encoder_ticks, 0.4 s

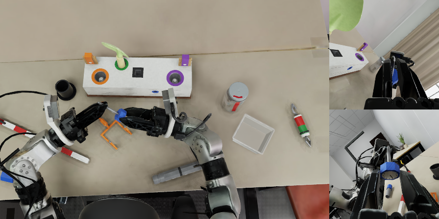R joints -34 -16 13 13 59 34 57, 290 41 174, 13 94 31, 77 10 -63, 27. L joints -21 24 27 -12 -78 69 -27, 304 89 202, 55 -82 17, -62 -26 74, 9. Camera 79 -54 924, 29 0 -96, 1 -100 0
1662,1862,2191,2196,2723,2430,2699,27,1804,2324,2357,1906,1161,2834,1738,9

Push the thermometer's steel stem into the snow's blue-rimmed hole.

1662,1865,2192,2198,2723,2432,2697,0,1806,2323,2358,1904,1163,2835,1737,24
